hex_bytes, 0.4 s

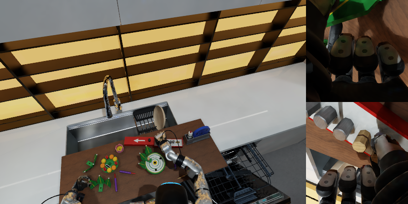R 44 989 457, 8 100 2, 41 -2 -91, 14, tips 14 -92 142, 11 -117 139, 12 -90 92, 28 -90 92, 44 -95 87. L -361 978 213, 74 62 23, -58 43 69, 21, tips -7 96 134, -8 129 134, 0 97 84, 14 99 85, 28 102 82. Camera 1038, -1 78 63, 100 1 0

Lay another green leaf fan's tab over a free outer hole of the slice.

7FC7F67FA80A8007F4FDA800800800800800800800800800800800800800800800800800800803803814BB9800800800800800800800800800800800800800800800
